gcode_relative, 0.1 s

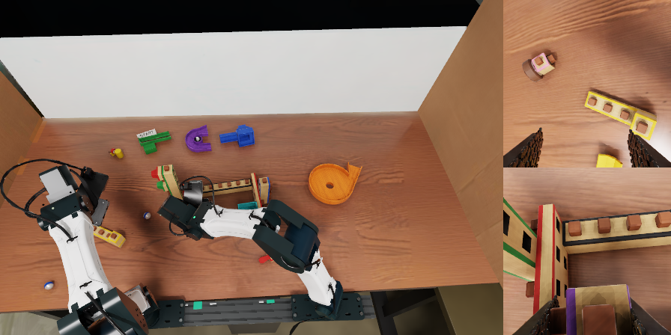R 307 127 92, 72 10 -69, 12 -99 -2, 43. L 249 399 212, 49 29 -82, -15 -90 -41, 57. Camera -150 -30 964, 56 -2 -83, -4 -100 0

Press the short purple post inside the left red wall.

T1 G91 G1 X0.2 Y0.6 Z0.0 A0.0 B0.0 C0.0 S0.0
T2 G91 G1 X0.0 Y0.0 Z0.0 A0.0 B0.0 C0.0 S57.3
